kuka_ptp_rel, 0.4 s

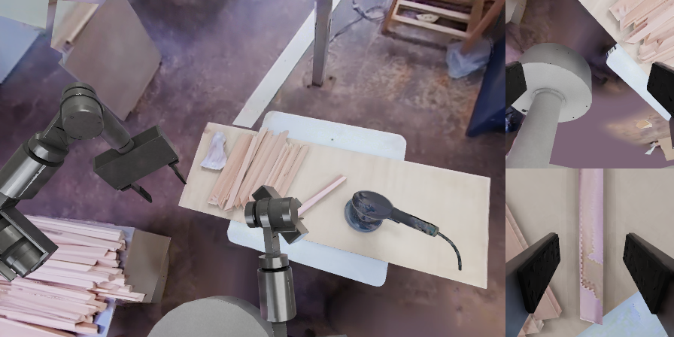R joints 133 -102 -97 -60 -20 92 55, 555 -236 51, 23 -24 -94, -71 -70 0, 49. L joints -145 -105 131 -57 -46 110 -87, 538 97 264, -25 -18 -95, 59 -81 0, 94. Camera 368 -272 984, 32 19 -93, 15 -98 -14

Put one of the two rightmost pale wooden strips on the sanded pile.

R: PTP_REL {A1 0.65, A2 0.97, A3 -1.07, A4 3.60, A5 1.44, A6 -2.69, A7 1.31}
R: GRIP(47.1)
